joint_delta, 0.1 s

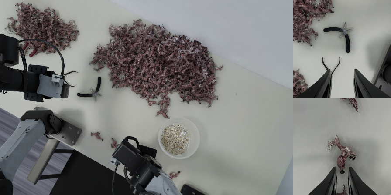R joints 79 95 51 -41 -3 -20, 44 -33 17, -3 8 -100, 98 17 -1, 20. L joints 29 52 46 -79 21 100, 139 316 135, 24 -28 -93, -94 -32 -14, 36. Camera 152 6 753, 13 6 -99, 45 -89 0

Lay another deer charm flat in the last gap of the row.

R500467542423500505501 L500500500500500500501
